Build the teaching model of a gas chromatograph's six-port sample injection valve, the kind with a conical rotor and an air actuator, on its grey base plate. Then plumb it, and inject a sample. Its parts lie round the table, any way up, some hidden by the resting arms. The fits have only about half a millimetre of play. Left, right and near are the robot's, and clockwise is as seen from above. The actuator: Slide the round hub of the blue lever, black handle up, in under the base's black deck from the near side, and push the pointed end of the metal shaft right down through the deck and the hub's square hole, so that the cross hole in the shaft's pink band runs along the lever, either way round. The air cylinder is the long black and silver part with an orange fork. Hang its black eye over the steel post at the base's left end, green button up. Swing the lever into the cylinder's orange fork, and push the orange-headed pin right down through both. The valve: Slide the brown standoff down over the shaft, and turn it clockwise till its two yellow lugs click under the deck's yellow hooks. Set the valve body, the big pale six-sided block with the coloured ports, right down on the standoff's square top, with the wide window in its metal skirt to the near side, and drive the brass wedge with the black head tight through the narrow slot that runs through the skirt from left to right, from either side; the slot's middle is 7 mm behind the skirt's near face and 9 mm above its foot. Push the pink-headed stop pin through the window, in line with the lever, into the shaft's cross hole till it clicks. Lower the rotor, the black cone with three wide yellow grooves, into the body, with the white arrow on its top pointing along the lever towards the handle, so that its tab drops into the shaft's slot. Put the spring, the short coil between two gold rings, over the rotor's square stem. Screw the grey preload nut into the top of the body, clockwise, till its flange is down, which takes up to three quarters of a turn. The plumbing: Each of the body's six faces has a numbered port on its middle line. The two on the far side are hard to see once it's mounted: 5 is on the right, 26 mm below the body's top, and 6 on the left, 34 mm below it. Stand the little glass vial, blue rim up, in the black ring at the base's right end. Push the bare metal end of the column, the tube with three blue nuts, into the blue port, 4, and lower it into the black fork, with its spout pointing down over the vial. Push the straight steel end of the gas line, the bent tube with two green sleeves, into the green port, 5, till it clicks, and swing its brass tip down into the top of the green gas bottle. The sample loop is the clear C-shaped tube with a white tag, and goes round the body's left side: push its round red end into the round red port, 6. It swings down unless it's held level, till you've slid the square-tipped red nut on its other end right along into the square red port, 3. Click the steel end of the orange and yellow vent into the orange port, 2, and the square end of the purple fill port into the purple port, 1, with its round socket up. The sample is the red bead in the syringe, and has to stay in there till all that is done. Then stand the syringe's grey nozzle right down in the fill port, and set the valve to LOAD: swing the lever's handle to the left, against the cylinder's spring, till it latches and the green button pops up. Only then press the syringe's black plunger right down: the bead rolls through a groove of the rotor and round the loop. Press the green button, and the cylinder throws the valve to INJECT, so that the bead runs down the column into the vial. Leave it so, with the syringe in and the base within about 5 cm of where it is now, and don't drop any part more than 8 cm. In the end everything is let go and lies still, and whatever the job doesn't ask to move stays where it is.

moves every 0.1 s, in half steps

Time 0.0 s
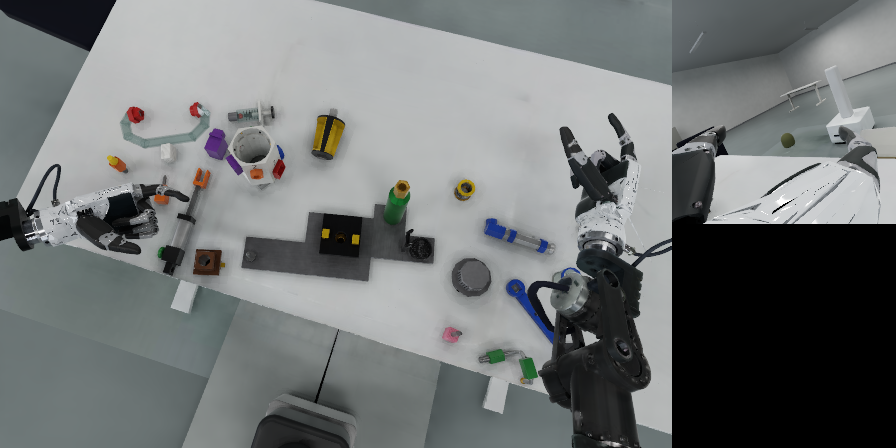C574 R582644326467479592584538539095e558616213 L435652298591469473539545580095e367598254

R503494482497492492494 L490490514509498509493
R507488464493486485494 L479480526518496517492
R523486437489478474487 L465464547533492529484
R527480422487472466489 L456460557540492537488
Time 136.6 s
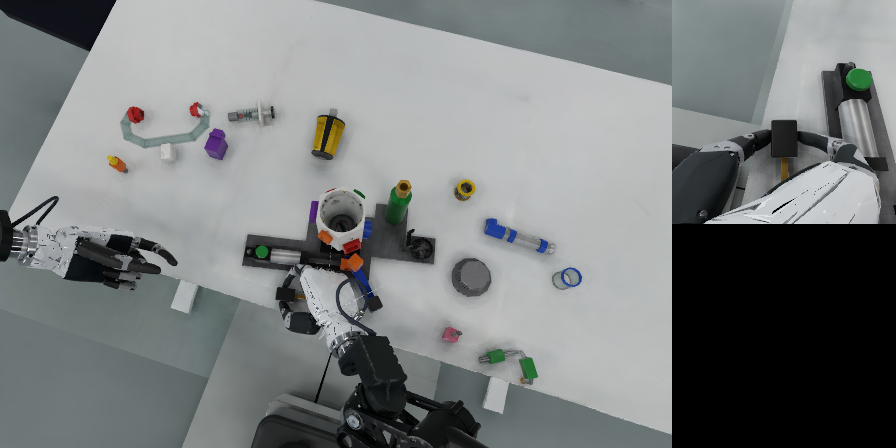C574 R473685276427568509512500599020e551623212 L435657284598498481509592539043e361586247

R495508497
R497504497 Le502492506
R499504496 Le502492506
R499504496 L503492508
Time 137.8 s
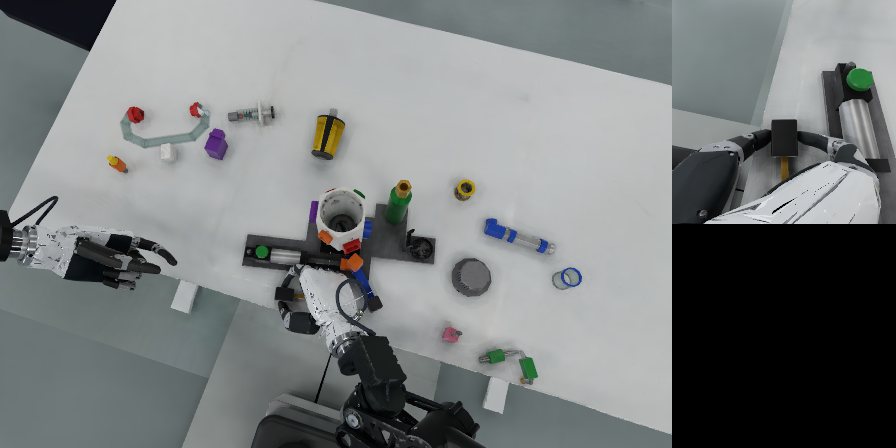C574 R472686276427568510513500599021e550624211 L434657284598499481509592539043e361585248

R499504496
R497502497
hold
R501500497498500501526
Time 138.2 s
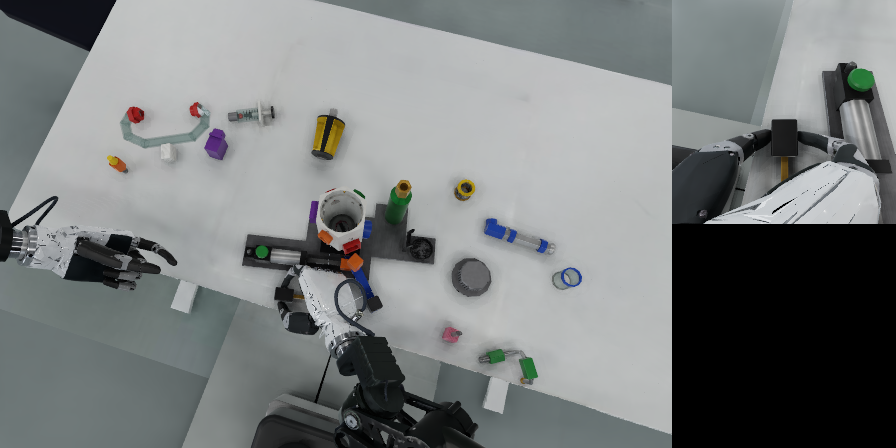C574 R472686276427568510513500599026e550624212 L434657284598499481509592539043e361585248

R506496498498500501526
R506496500500500500515
R505496503502500499505
R501476504
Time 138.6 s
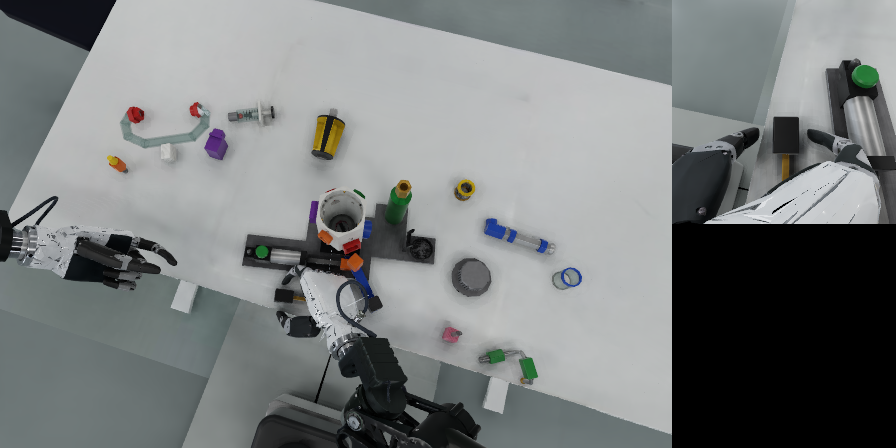C574 R473686275427568509512501599042e551623211 L434657284598499481509592539043e361585248

R499458504
R499446509
R499442509
R501462508
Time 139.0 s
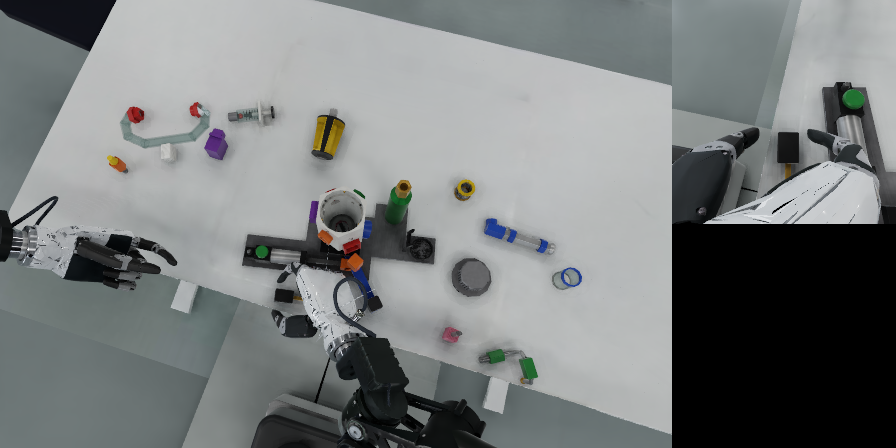C574 R472677274427568508512501599042e554620213 L434657284598499481509592539043e361585248

R501482508
R502492506
R500492506
R502494506
R503494508
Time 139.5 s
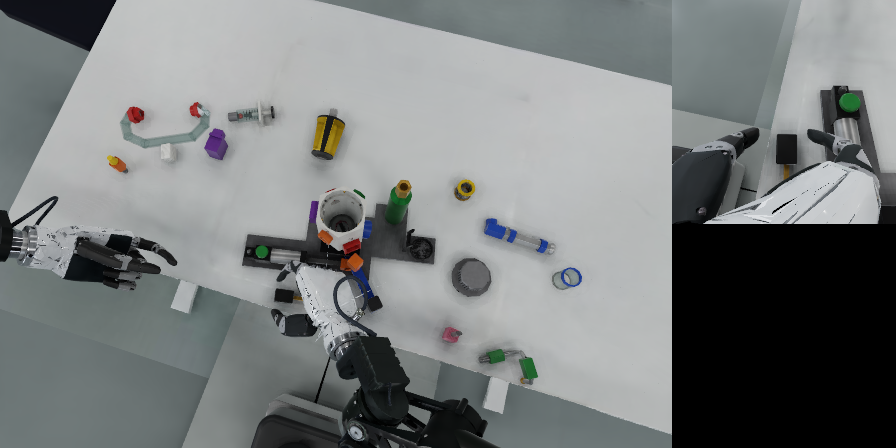C574 R472676275427568509512501599042e554619213 L434657284598499481509592539043e361585248

R502494506
R501496504
hold
hold
R522484484 L514500497514504504500
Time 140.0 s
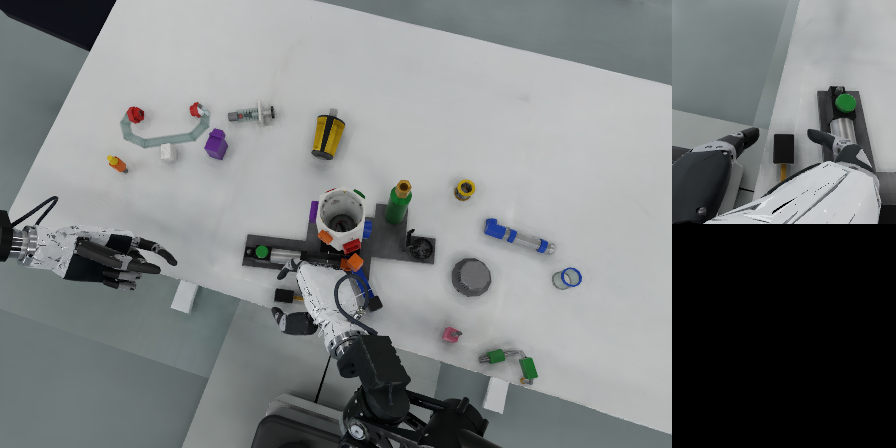C574 R473675275427568509512500599042e556618213 L435657284598500481508591541043e361585248

R544468468 L525500494528508510500
R579454453 L542500488543512515500
R599446442 L552504485555516520500
R620450448 L561514482563520519491
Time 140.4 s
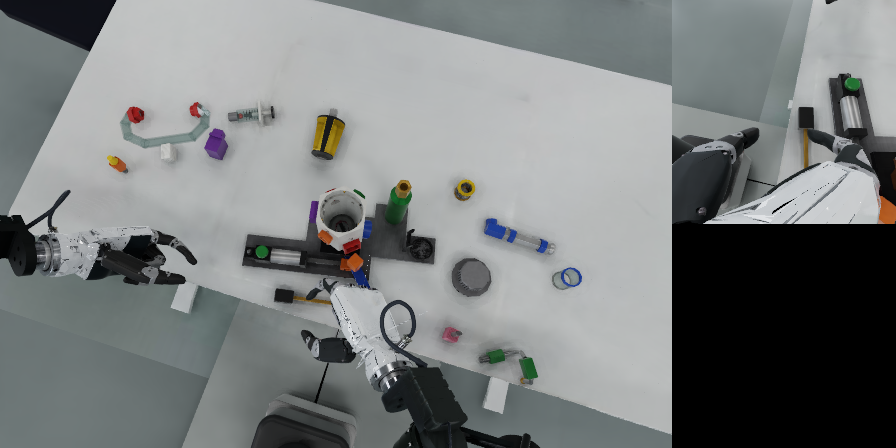C574 R487665265426567508511500599042e570609204 L443659282594521475503572570043e361584247

R628456455 L566528482568520520491
R640464470 L572542476565520518500
R645470479 L574548475563520517500
R647482493 L569550479552516512500
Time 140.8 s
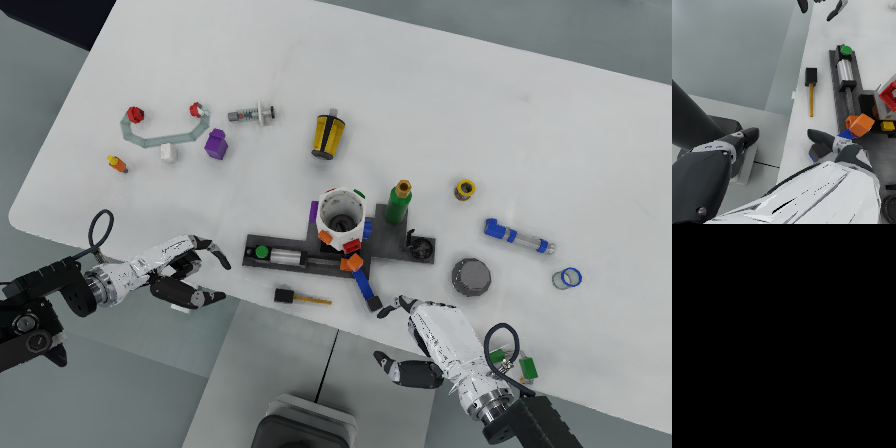C574 R513657258426567508511500599042e584594187 L454669280585549479506530595040e364596249

R647490504499504496500 L564546483545514508500
R631500513 L551544487537510509500
R614504519 L543540490530508507500
R583506517 L533532491521506506500
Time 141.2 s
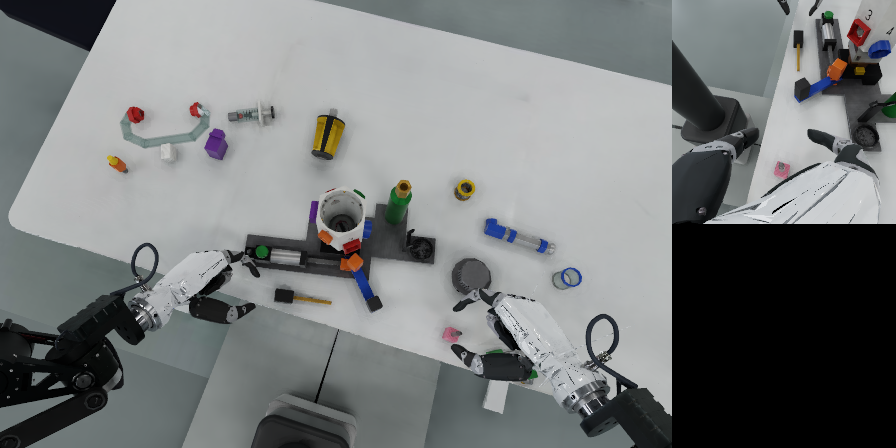C574 R537657261427567508512501599042e586586179 L463678277579560487513505599040e371611250

R564504515 L525524494516504503500e516552467
R532502506 L516512497509502501500e504534467
R511502503 L501516483
L501502496
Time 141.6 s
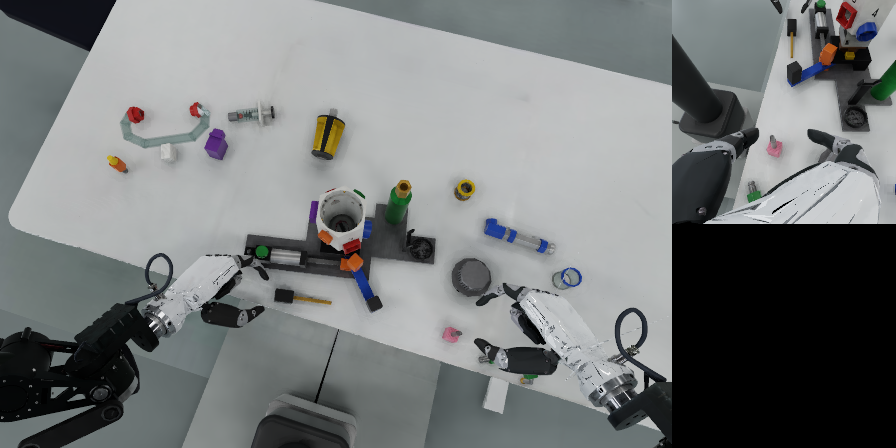C574 R543657262427568509512500599042e586585179 L465681277578562489514500599040e373617247

hold
hold
L515510499
L528522497499502498500
L532524494
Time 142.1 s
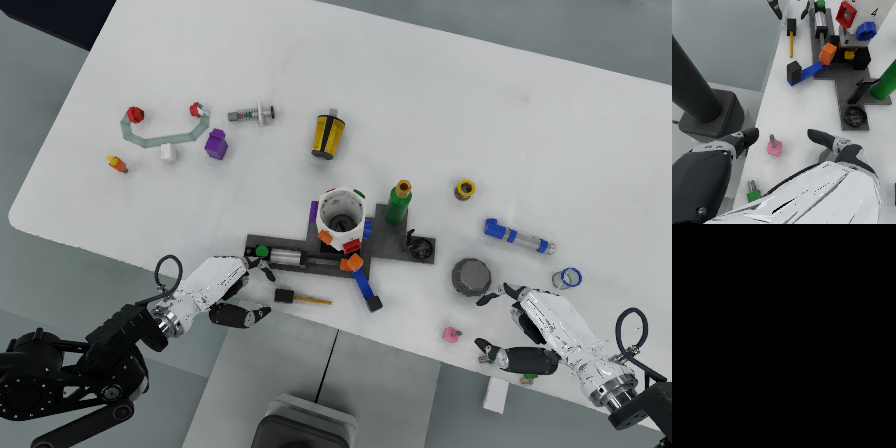C574 R543657262427568509512500599042e586585179 L467683277578562489514500599040e375619247

L530518494e519540468
L518510498e511530469
L504512486
L503506495498500501486
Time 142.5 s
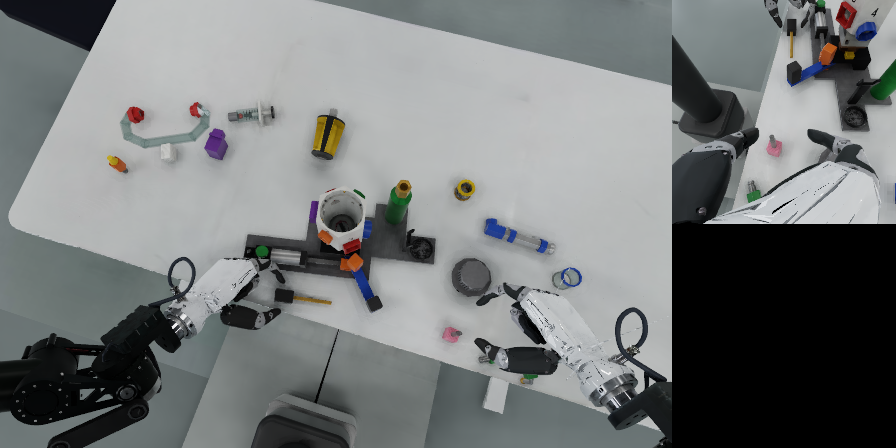C574 R543657262427568509512500599042e586585179 L471685276578561488515500599036e377624243

L506504498500500500486
L504504499500500500474
L502502499500500500479e501508485
L500500500500500500486e499508485
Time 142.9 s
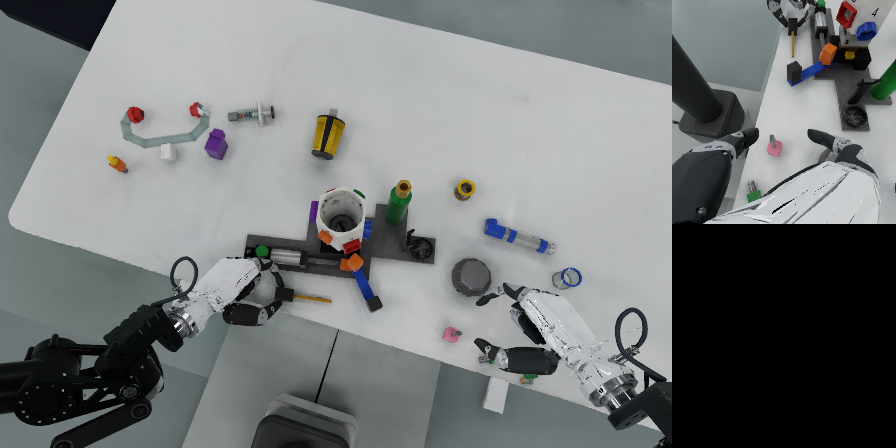C574 R543657262427568509512500599042e586585179 L472685276578562488515500599020e377624242

L501502496498500501486
L501500497500500500486
L500480500
L500460500
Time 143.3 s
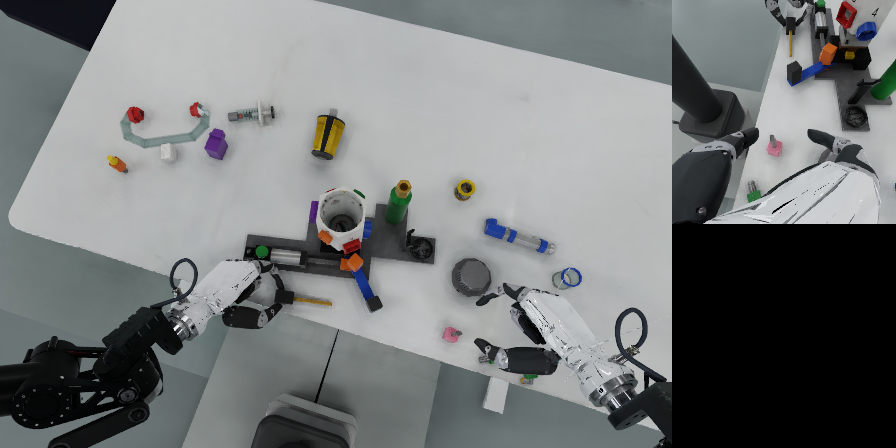C574 R543657262427568509512500599042e586585179 L472683275578561488515501599019e377624241

L499454504
L499458504e489496485
L497476505e492502482
L497498492
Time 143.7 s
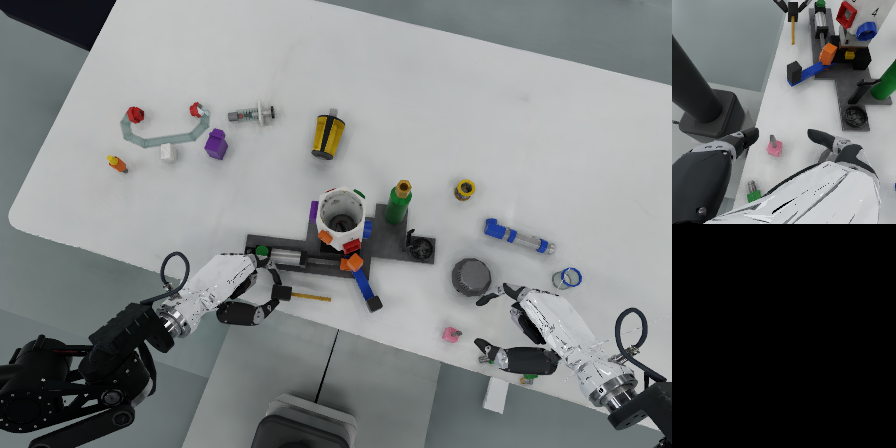C574 R543657262427568509512500599042e586585179 L472677276578562488515500599019e375623240

hold
hold
hold
R489502525 L491484524499500496490
R480504549501500504500 L485468549499500492490
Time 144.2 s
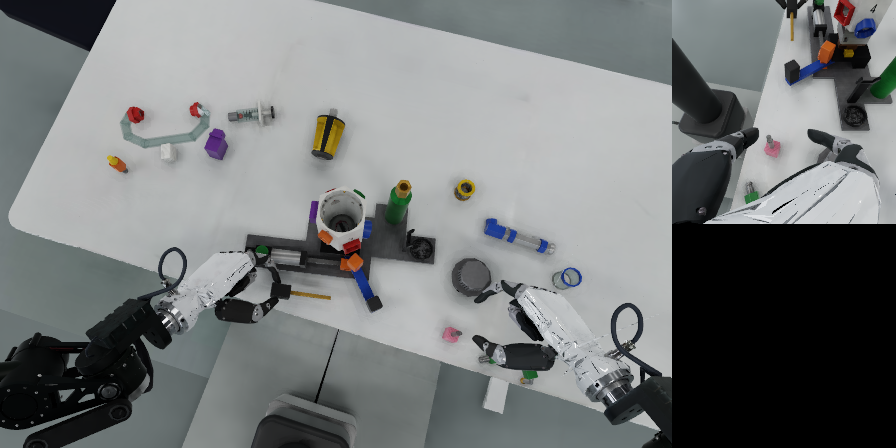C574 R542658265427568509513501599043e585587182 L471675278580559487515501599019e374622241

R464510583504498507460 L472468581503500489490
R456522601506498506460 L463476599500500487490
R448532604506498506479 L464494594501500491490
R450540597504498507500 L471508579502500493490
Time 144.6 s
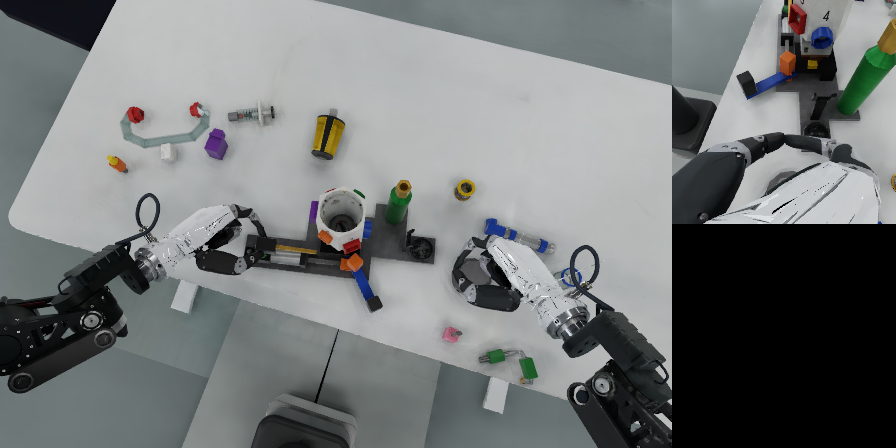C574 R535665283424564510513499599000e580598196 L466672295585551486516500599019e372617245

R457542580503498508500 L502510544
R462538563502498506500 L528502516
R470534537 L529498499
R475532519 L511498501
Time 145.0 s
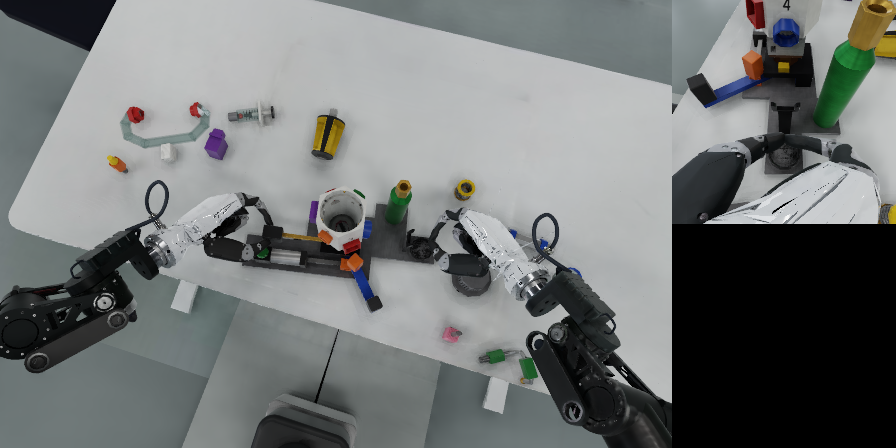C574 R529672294422562510512499599000e571606207 L469672299585551487515500599019e374618247

R480534503
R480536496
R482522497
R485510499
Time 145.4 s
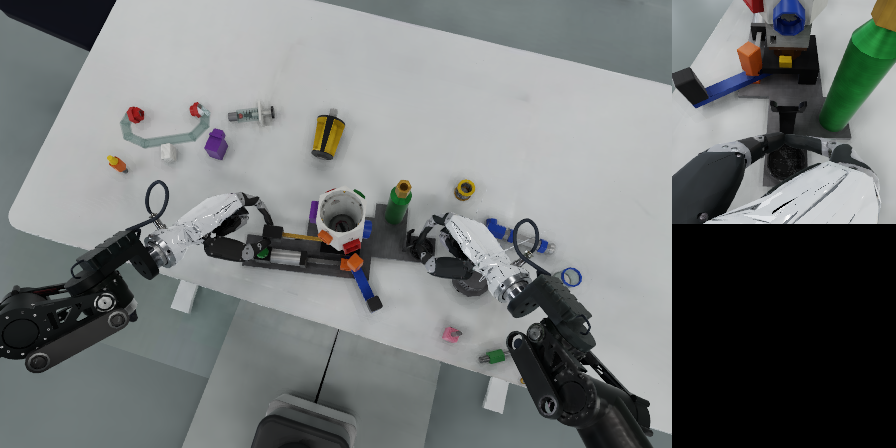C574 R526678294422562510512499599000e567610209 L469672299585551487515500599019e375619247

R488502502
R485500501
R490500501
hold
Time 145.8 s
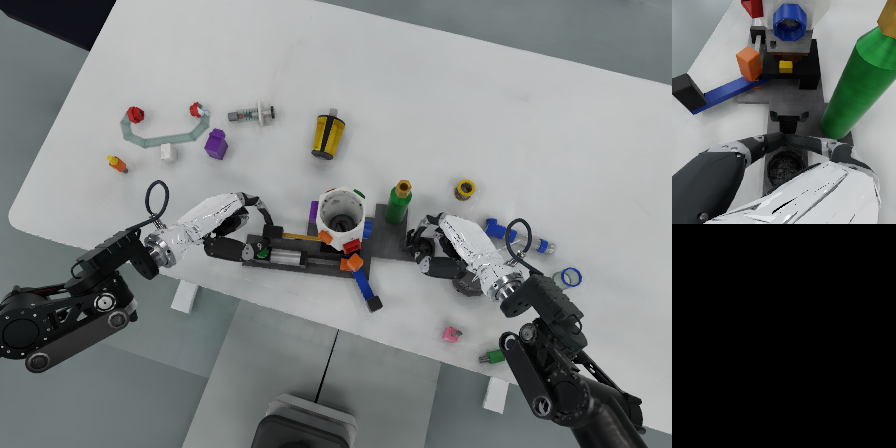C574 R524678294422562510512499599000e567610209 L469673299585551487515500599019e375619247

hold
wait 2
L503498501
L507498502499500498490
L507498502
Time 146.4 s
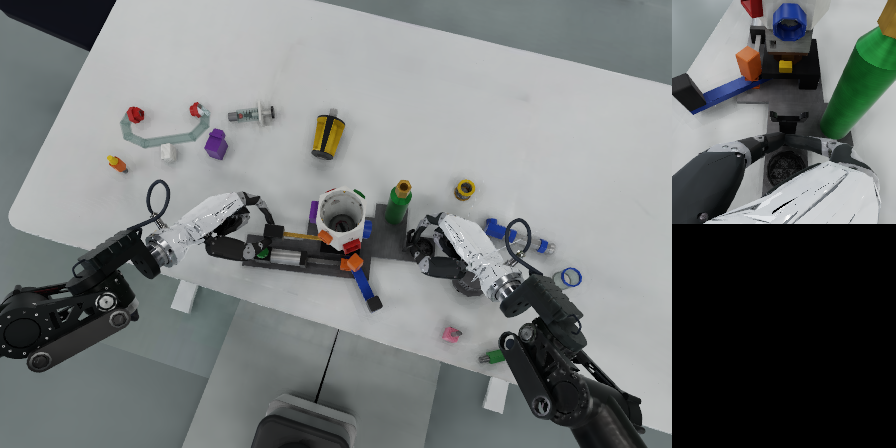C574 R524678294422562510512499599000e567611209 L469672299585550487515500599019e375619247

hold
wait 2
L504498499
L506498498499502498490
L508498497
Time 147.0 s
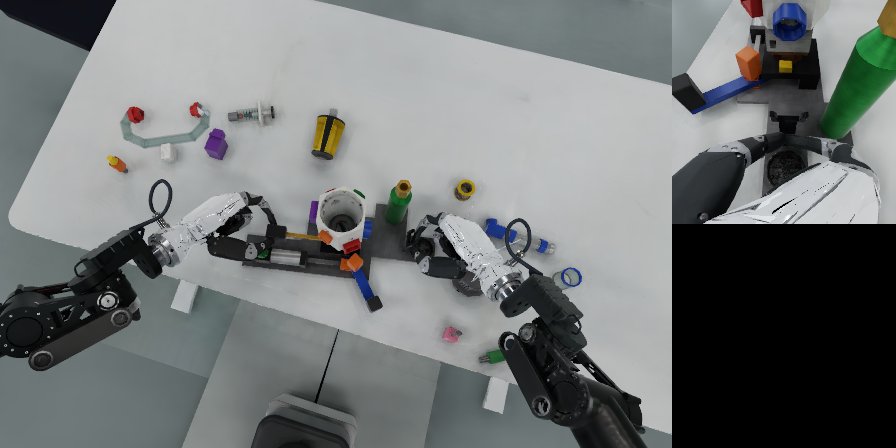C574 R524678294422562510512498599000e567611209 L470672299586549486516500599019e375619247

L506500500
L510500499
L512502498
L512500498
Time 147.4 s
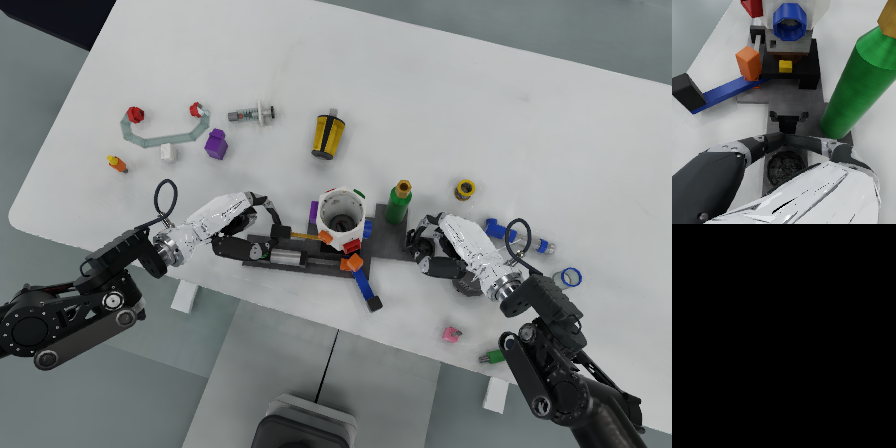C574 R524678294422562510512498599000e567611209 L472672299586549486516500599019e377620248

L510500499
L509500497
L511500496
L509500497
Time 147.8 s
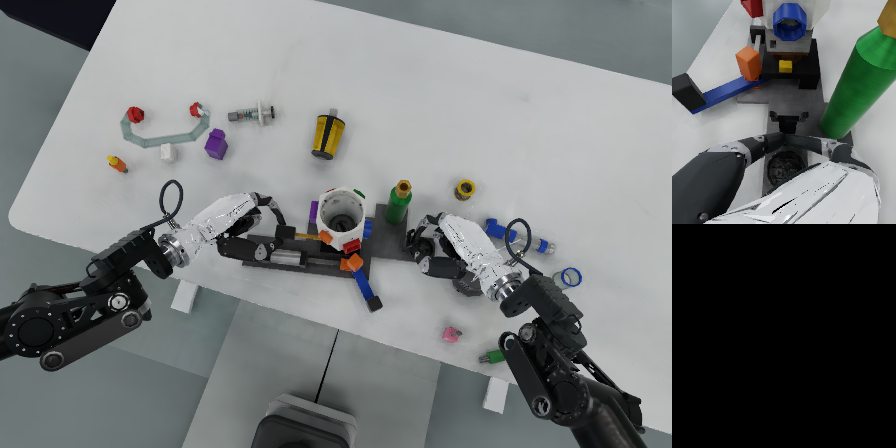C574 R524678294422562510512498599000e567611209 L474672299586549486516500599019e378621248

L510500499
L512500498
L512500498
L509500497
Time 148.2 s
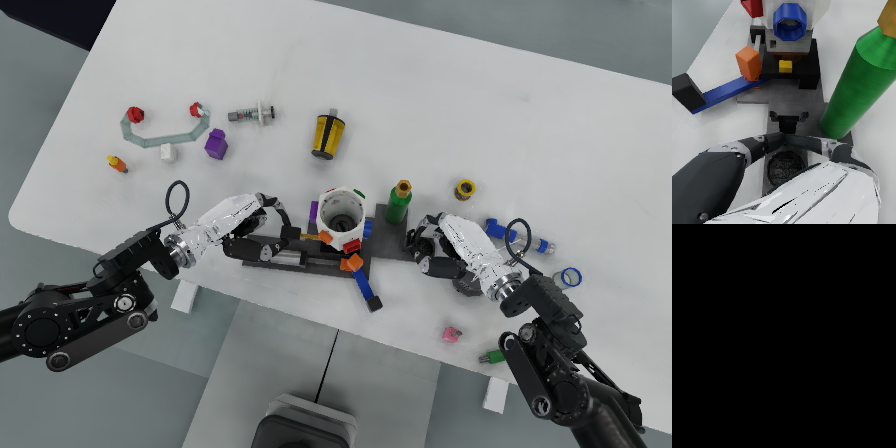C574 R524678294422562510512498599000e567611209 L476672298586549486516500599019e379622249

L509500497
L512500498
L512498498
L509498497
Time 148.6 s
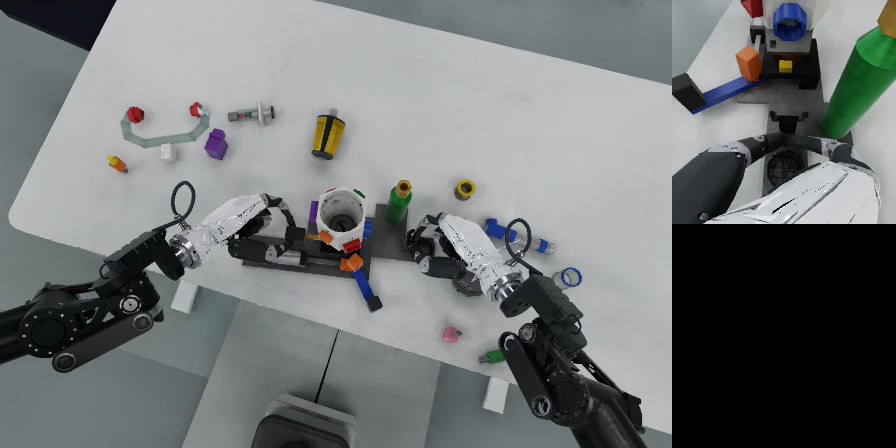C574 R524678294422562510512498599000e567611209 L478672298586549486516500599019e380623249

L509498497
L512498498
L514498497
L512500498
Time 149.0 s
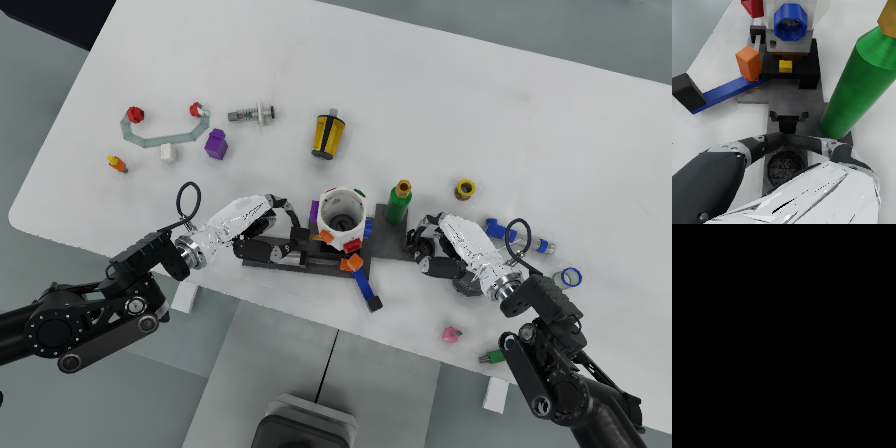C574 R524678294422562510512498599000e567611209 L480672298586549486516500599019e382624249

L509500497
L511498496
L512498498
L510498499
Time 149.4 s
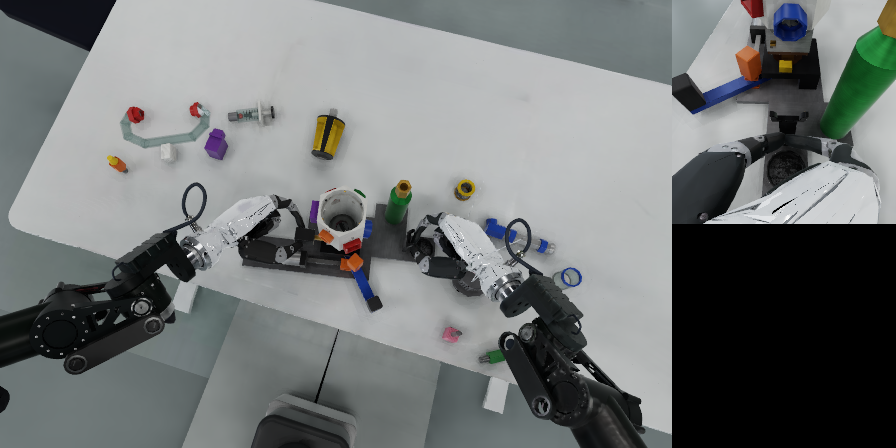C574 R524678294422562510512498599000e567611209 L481672297586549486516501599019e383624250

L508498497
L508498497
L509498497
L509498497
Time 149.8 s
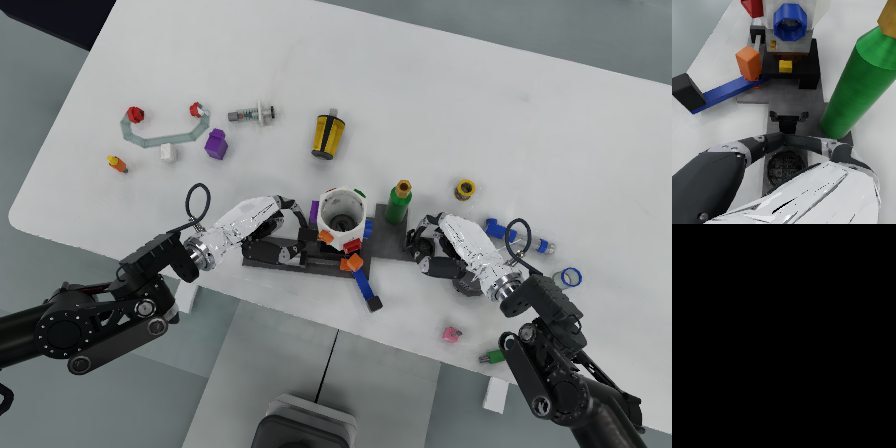C574 R524678294422562510512498599000e567611209 L482672297586550486516501599019e384625250

L510498499
L510498499
L508498497
L508498497
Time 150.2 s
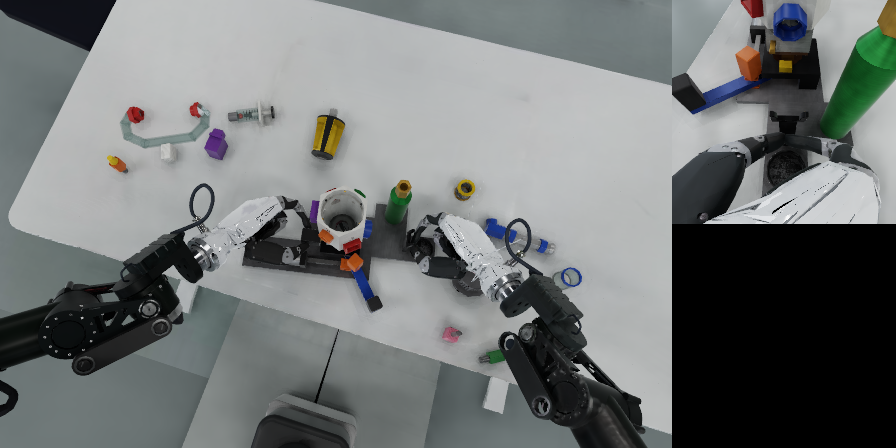C574 R524678294422562510512498599000e567611209 L484673297586550486516500599019e385625250

L508498497
L509498497
L500500500
L500500500
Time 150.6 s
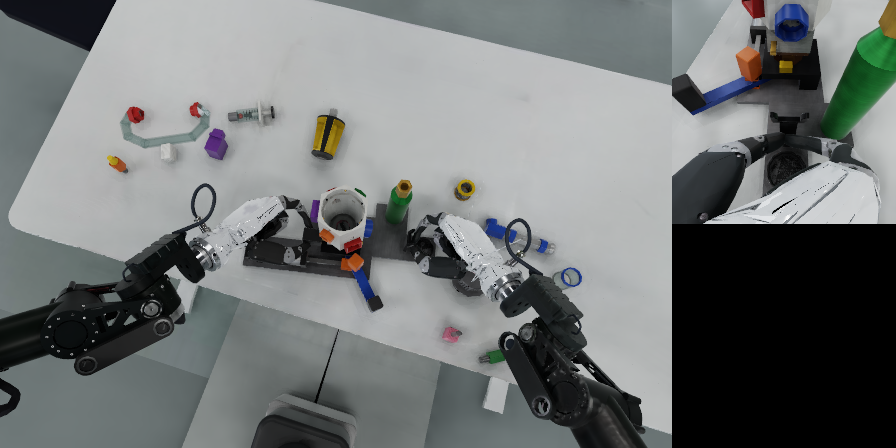C574 R524678294422562510512498599000e567611209 L484673297586549486516500599019e385626250

hold
hold
hold
R512498498 L500500500500500500514
R522498497 L500500500500500500512
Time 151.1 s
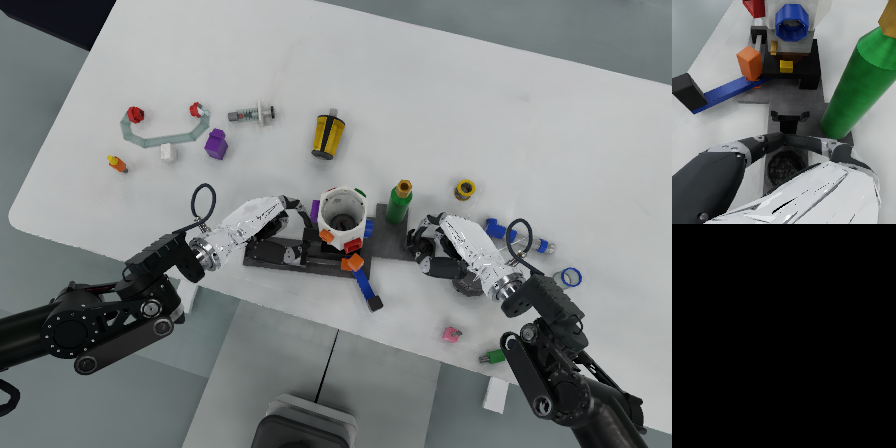C574 R524678294422562510512498599000e567610209 L484673297586549486516500599019e385626250

R528486501 L496498499500500500530
R523472505 L494496500500500500526
R520464508 L494498502501498502514
R518464509 L496500501
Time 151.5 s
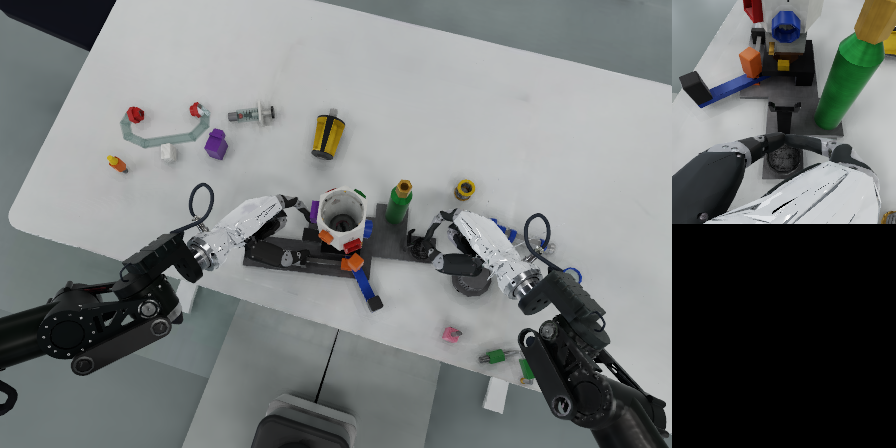C574 R529674294422562510512499599000e570608208 L484672297586550486516500599043e384625250

R512478504 L490486501
R505488503 L484476501
R500496500 L480478504
L482484504
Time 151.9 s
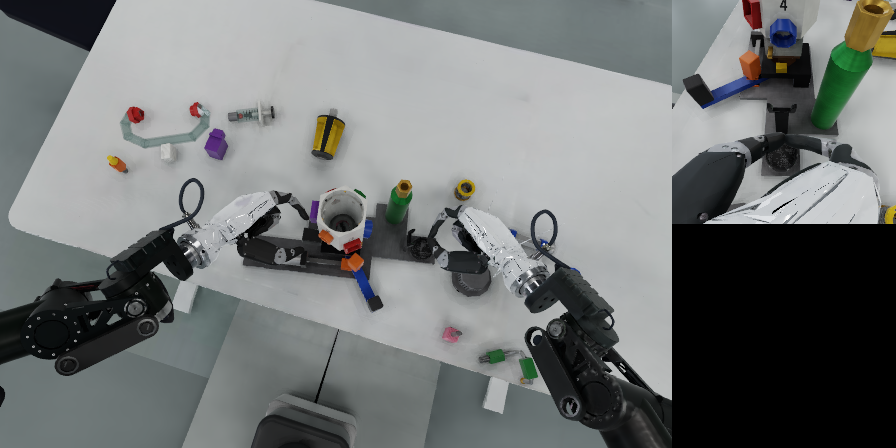C574 R530672295422562510512499599000e571606208 L481668298586549486516500599043e382623251

R503496501 L484488503
R503496501 L486490503
L490492501
L492492501
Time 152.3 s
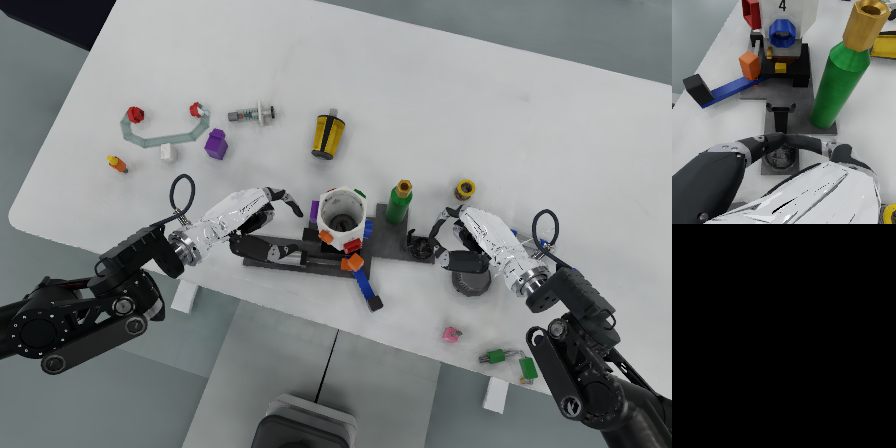C574 R530672295422562510512499599000e571606208 L480665298586550486516500599043e380621251

L492492501
L490492501
L490494501e491484509
L492498503e494488508
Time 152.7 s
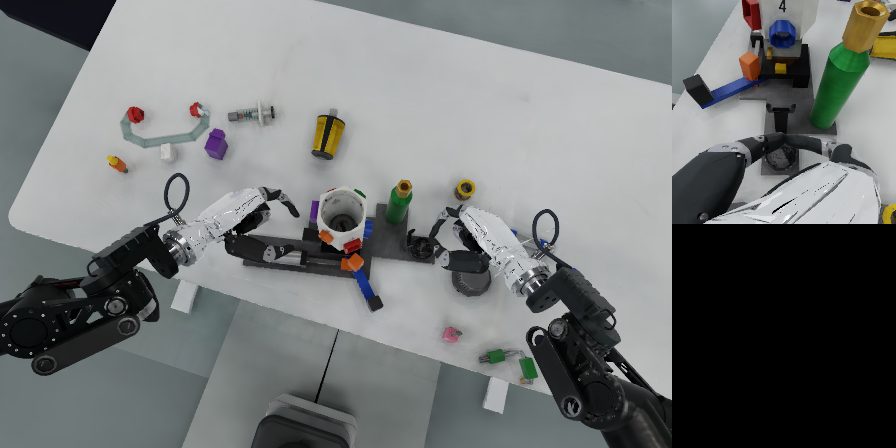C574 R530671295422562510512499599000e571606208 L478664298586550486516501599043e379619251

L497496505
hold
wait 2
R515492482499504496500
R532482462497508492500
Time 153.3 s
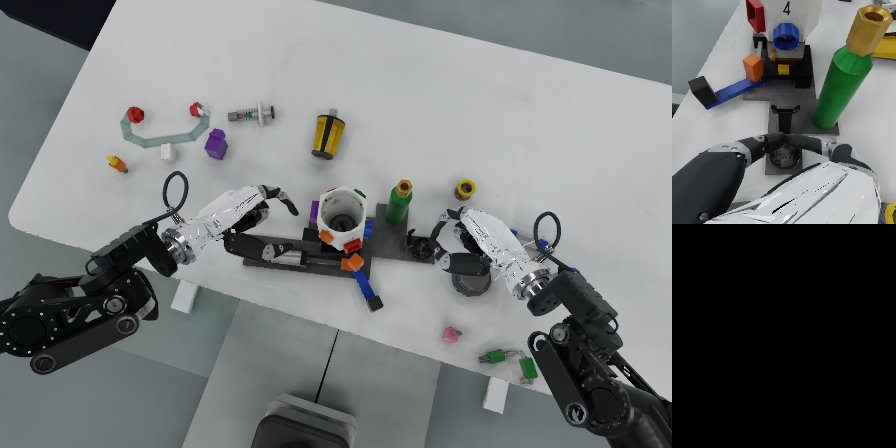C574 R531670293423563511513499599000e573604205 L478663298586550487515500599043e378619252

R561472436495514485514
R577466415493516479513
R586470398491518473537
R587476387490522470531
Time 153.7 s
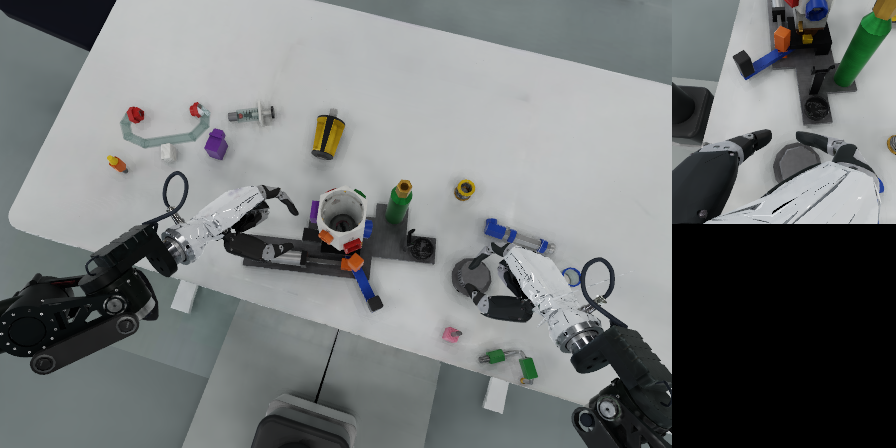C574 R544663276436575516524500597026e583592190 L478663298586550487515500599043e378619252

R552506396490522470518
R521534411491522472506
R481556437490514482500
R461568458492510488500
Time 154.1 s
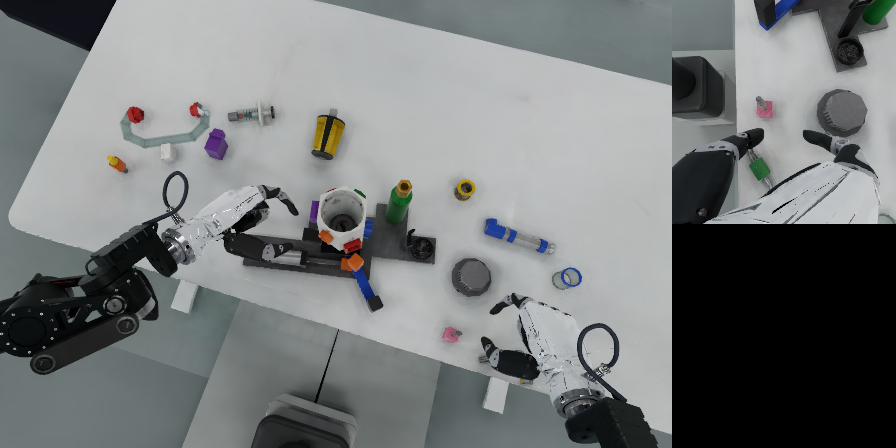C574 R548670261453586520537499593034e585588182 L478663298586550487515500599043e378619252

R456560475496506493500
R460546480497504497500
R477526489
R487512492
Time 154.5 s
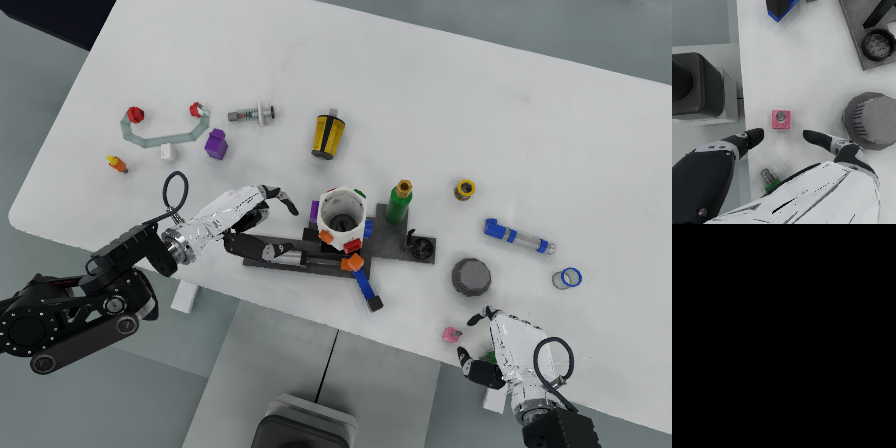C574 R542677258456588520540499592034e584595185 L478663298586550487515500599043e378619252

R496504495
R499504496
R501504496
R501504496
R499504498
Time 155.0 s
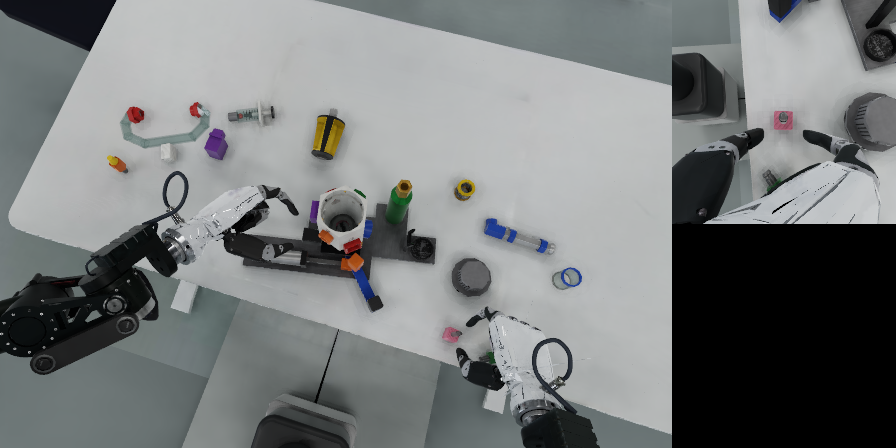C574 R542677258456588519540500592034e584595185 L478663298586550487515500599043e378619252

hold
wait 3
R494516502
R487532504
R480534504
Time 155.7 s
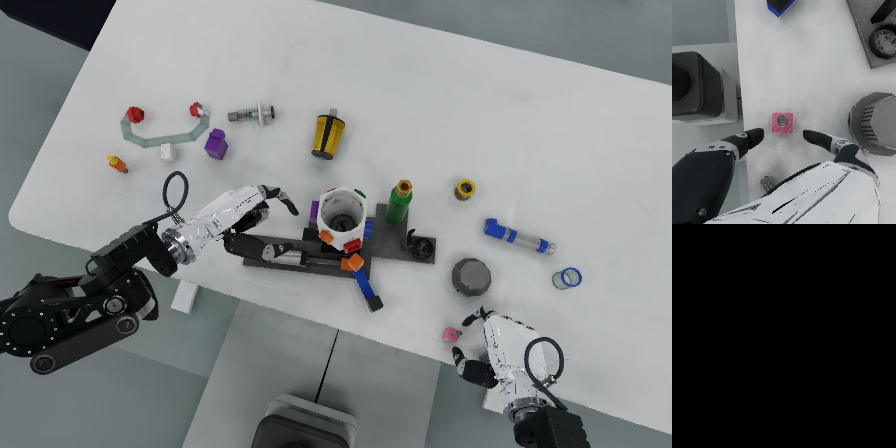C574 R541680258457588520540499592034e583597187 L478663298586550487515500599043e378619252

R481528506
R489516504
R494506500
R498504501498498501484
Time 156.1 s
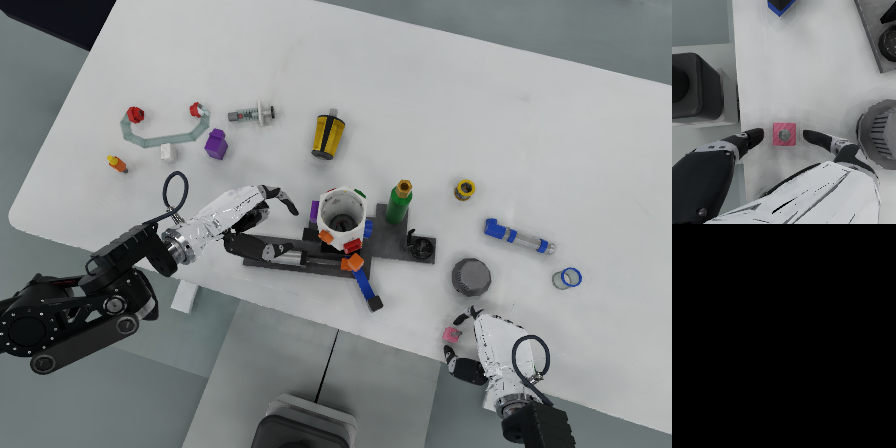C574 R539684259456588519540500592034e581601188 L478663298586550487515500599043e378619252

R498506501498498501484
R497502503500500500473
R497498503502500499480
R499498503502500499487
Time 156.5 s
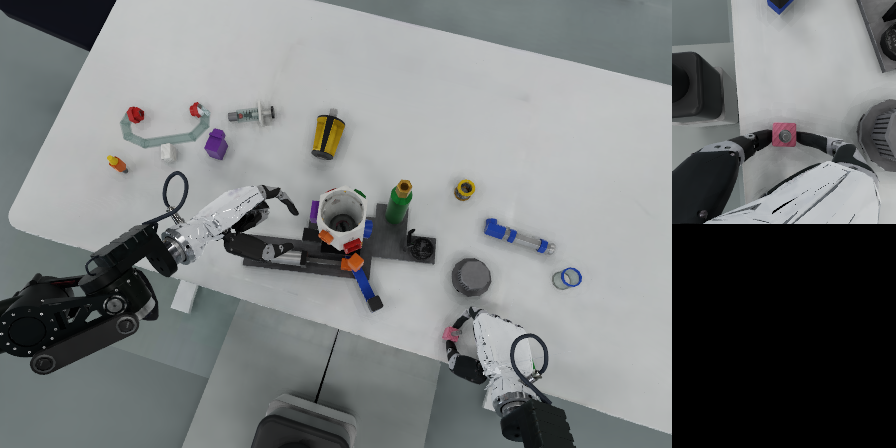C574 R539685259456588519540500592018e581601189 L478663298586550487515500599043e378619252

R498500501500500500487
R498500501500500500487
R500480500
R500460500
R504452505
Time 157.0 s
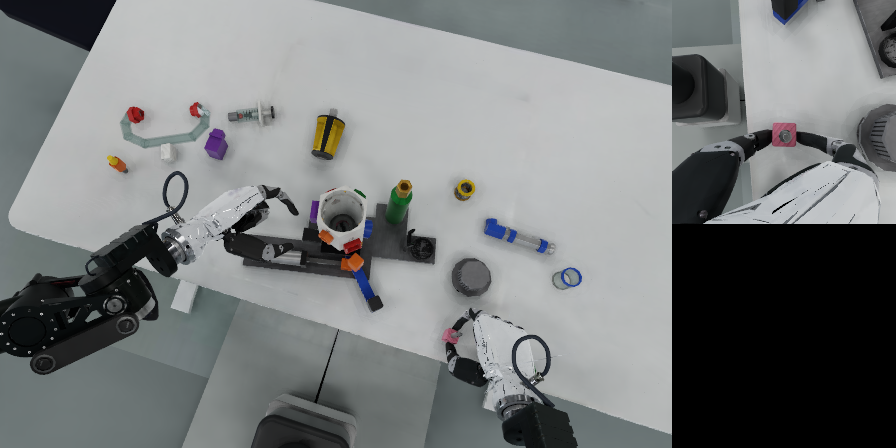C574 R538680258456588518539501592018e582599188 L478663298586550487515500599043e378619252

R504456507e510480486
R506474504e504490488
R504492501
hold
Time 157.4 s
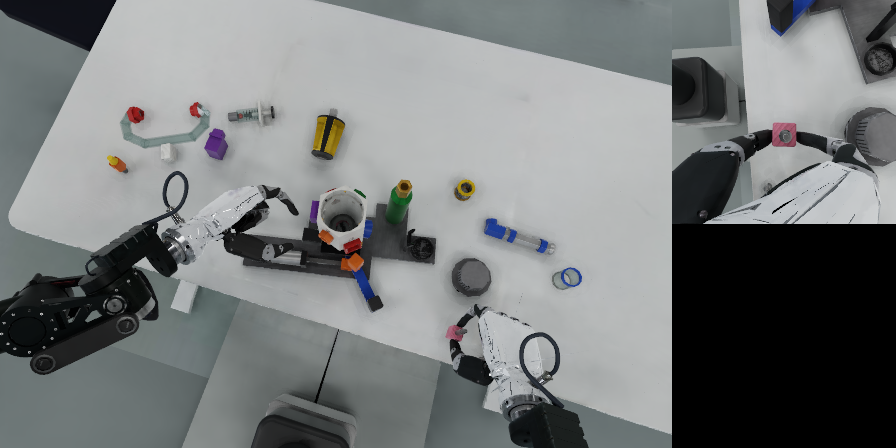C574 R538676259456588519540500592018e583597187 L478663298586550487515500599043e378619252

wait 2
R512486517502506506490
R523474532504510511490
R534460552507518521490
R539454561506524530490
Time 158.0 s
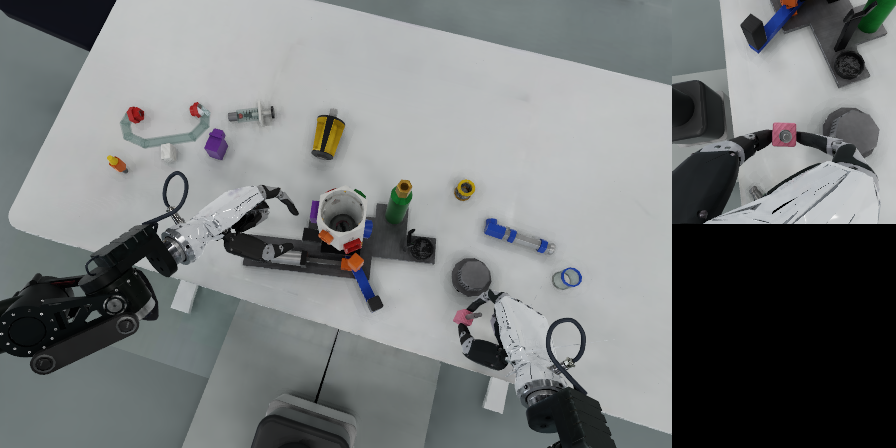C574 R542671266447581525548505588017e584595185 L478663298586550487515500599043e378619252

R520458548500526544490
R498464532496526558490
R476474510490526566490
R465480497488524571490
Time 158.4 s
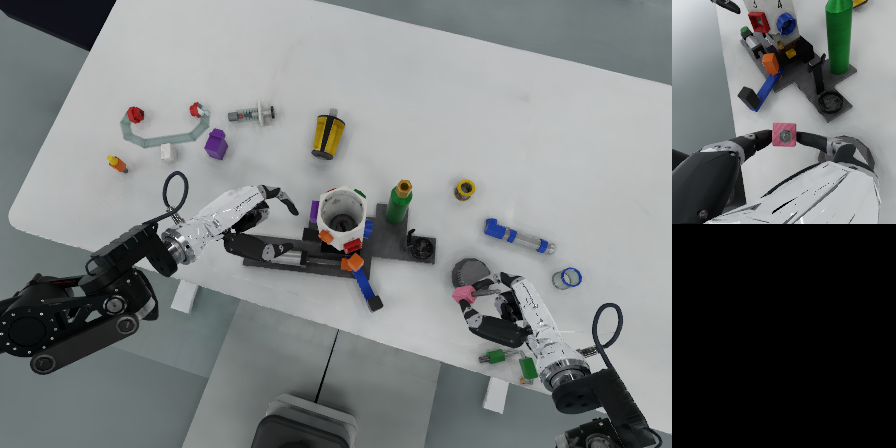C574 R539663272422552534555532577017e584596183 L478663298586550487515500599043e378619252

R454480488487522576490
R451482485488522578490
R453480484487522576490
R461480484487524574490
